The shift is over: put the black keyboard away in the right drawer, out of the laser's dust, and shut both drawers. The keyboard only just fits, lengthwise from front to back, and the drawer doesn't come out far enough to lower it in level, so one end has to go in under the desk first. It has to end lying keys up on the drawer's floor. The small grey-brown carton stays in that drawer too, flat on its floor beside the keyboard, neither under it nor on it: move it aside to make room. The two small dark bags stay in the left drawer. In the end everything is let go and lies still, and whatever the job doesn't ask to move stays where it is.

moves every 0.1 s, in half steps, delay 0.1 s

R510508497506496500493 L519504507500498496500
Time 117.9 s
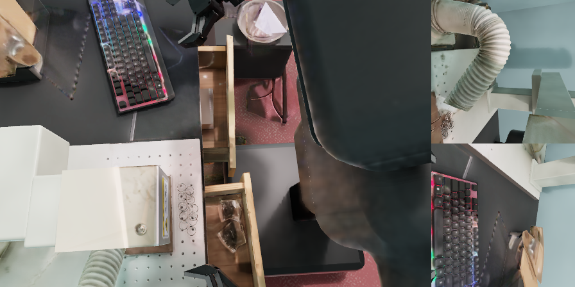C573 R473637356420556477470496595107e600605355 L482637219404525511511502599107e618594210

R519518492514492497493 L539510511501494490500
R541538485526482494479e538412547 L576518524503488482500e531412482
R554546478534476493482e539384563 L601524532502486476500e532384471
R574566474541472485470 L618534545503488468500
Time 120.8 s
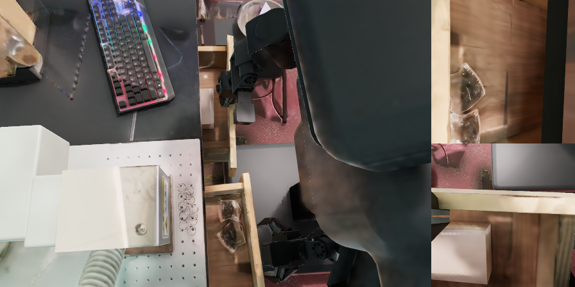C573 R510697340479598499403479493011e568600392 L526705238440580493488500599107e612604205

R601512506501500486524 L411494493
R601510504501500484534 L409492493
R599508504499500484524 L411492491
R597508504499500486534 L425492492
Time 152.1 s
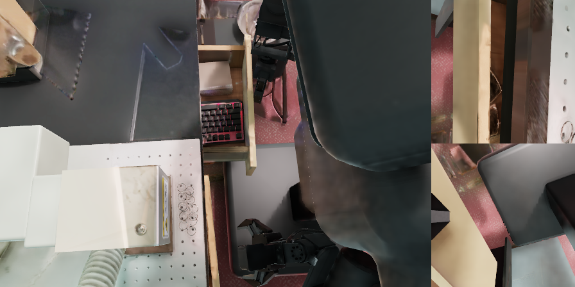C573 R527703344488585449475447419000e581593390 L516698237439579493489501599107e607607198

R377496494
R381496493e423542512
R407496495e437530511
R430496498
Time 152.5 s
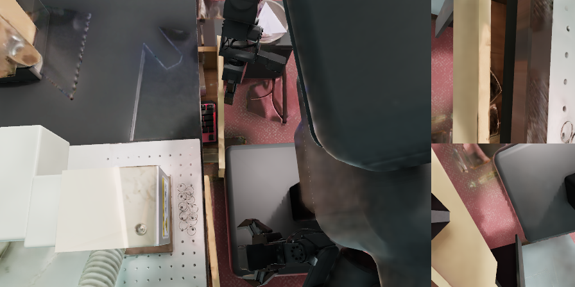C573 R506703343486585449476447419000e569601391 L516698237439579493489501599107e607607198

R456498497
R466498497
R478498498
R488498499
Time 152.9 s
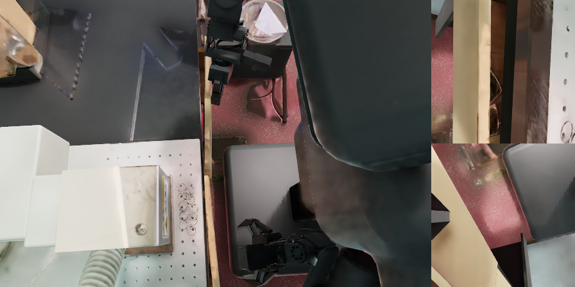C573 R501703342487585449477447418000e564604392 L516698237439579493489501599107e607607198

R500498500
R508496501
R508496501
R504498500
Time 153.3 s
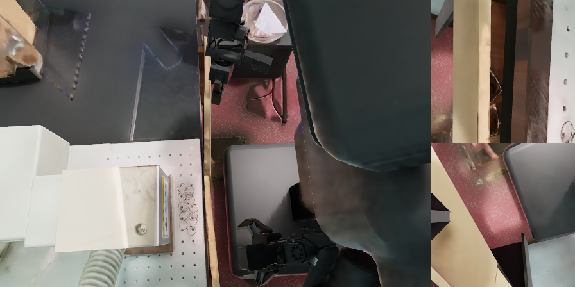C573 R502703343486585449477447418000e565603392 L516698237439579493489501599107e607607198

hold
hold
hold
hold
hold
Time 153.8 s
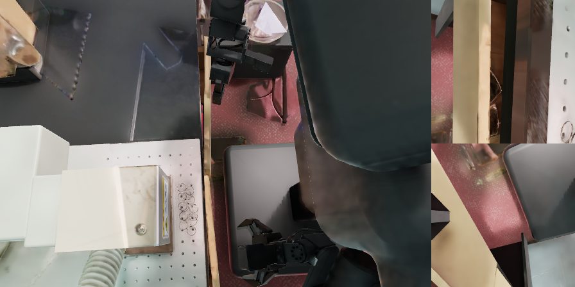C573 R502702343486585449477447419000e565603392 L516698237439579493489501599107e607607198

R506498502500500500514
R512496503500500500510
R527490508500500500533
R535486511500500500526
R549484514502498500540
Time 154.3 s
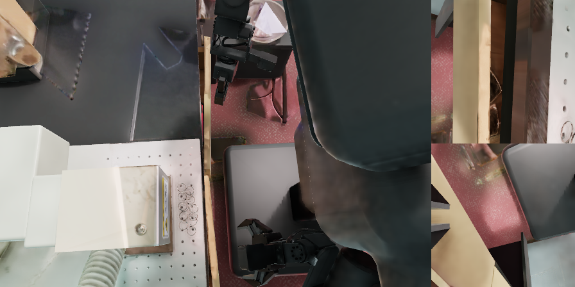C573 R506700344485584448477446419031e569599393 L516698237439579493489501599107e607607198

R555480516502498500540
R553480516500500498540
R545484514500502498538
R531490510500500498535
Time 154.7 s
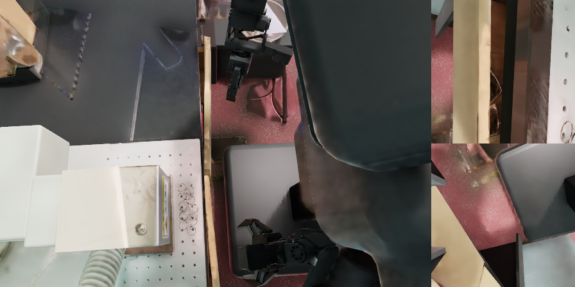C573 R515697347485585449477447419083e575593393 L516698237439579493489501599107e607607198

R523492506500500500523
R510496503502500500510
R506500502
hold
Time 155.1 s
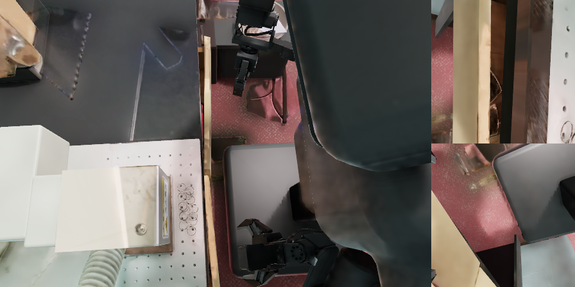C573 R518696348486585449477447418106e578590393 L516698237439579493489501599107e607607198

hold
hold
hold
hold
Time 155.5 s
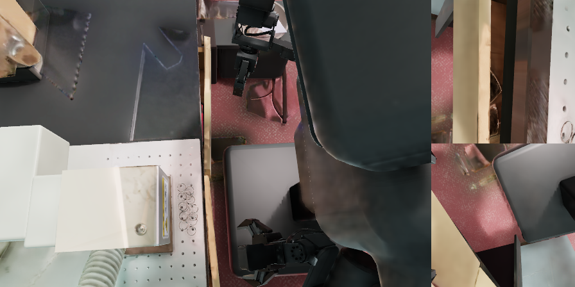C573 R518696348486585449477447418106e578590393 L516698237439579493489501599107e607607198

hold
hold
hold
hold
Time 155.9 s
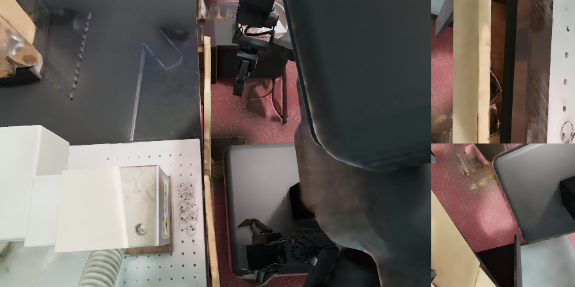C573 R518696348486585449477447418106e578590393 L516698237439579493489501599107e607607198

hold
hold
hold
hold
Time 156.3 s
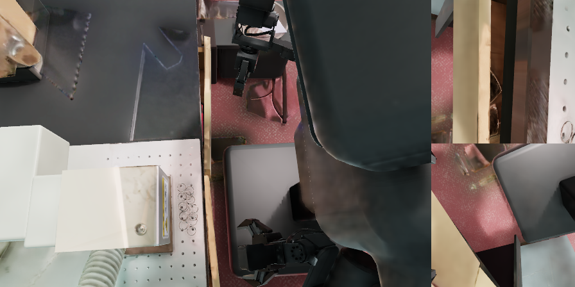C573 R518696348486585449477447418106e578590393 L516698237439579493489501599107e607607198

done
